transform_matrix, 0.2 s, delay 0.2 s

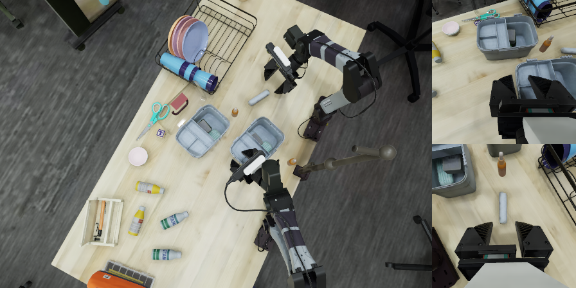R 249 -267 81, 31 55 -77, 87 -50 -1, 60. L 238 75 122, 76 -31 -58, -40 -92 -3, 44. Camera 239 257 1244, 9 -16 -98, -90 -45 -1
right matrix: 0.385 0.868 0.312 0.249 0.668 -0.496 0.555 -0.267 0.637 -0.005 -0.771 0.081; gripper: 0.060
left matrix: 0.523 -0.396 0.755 0.238 -0.254 -0.918 -0.305 0.075 0.814 -0.032 -0.580 0.122; gripper: 0.044

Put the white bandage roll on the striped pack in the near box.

right matrix: 0.384 0.869 0.312 0.249 0.669 -0.495 0.555 -0.267 0.637 -0.005 -0.771 0.081; gripper: 0.059
left matrix: 0.480 -0.352 0.804 0.245 -0.192 -0.936 -0.295 0.078 0.856 -0.013 -0.517 0.136; gripper: 0.045
